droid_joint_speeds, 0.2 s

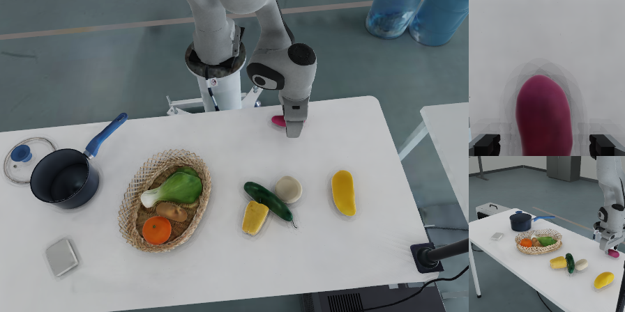R joints 15 24 29 -147 -43 164 25, 256 337 38, -1 0 -100, 97 24 -1, 71. Camera 836 356 895, -42 -16 -89, -26 96 -5

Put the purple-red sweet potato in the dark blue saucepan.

[0.10, 0.08, -0.12, 0.04, -0.12, 0.05, 0.10, 0.08]
